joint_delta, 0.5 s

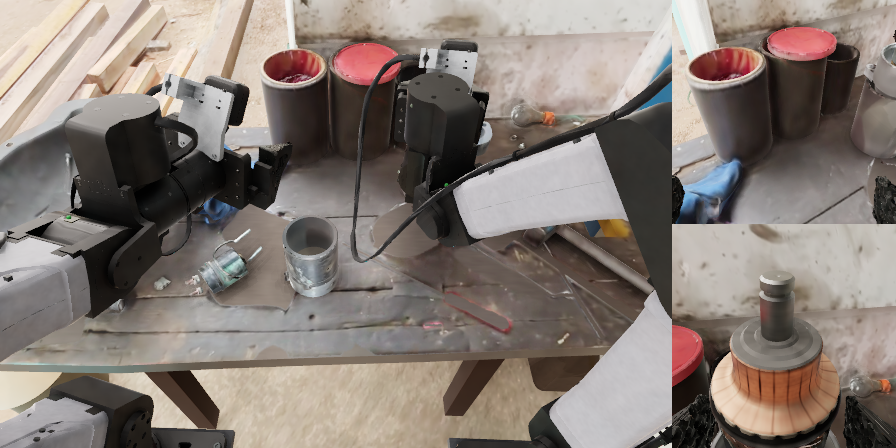R joints 27 94 40 49 40 2, 434 -130 212, 97 -23 -6, -23 -97 3, 64. L joints -15 54 25 13 9 5, 321 114 213, 87 -41 -26, -43 -90 -3, 93. Camera -90 -7 567, 62 3 -78, 4 -100 -1

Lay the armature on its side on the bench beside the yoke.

R496511500527484499496 L505494500482496499501
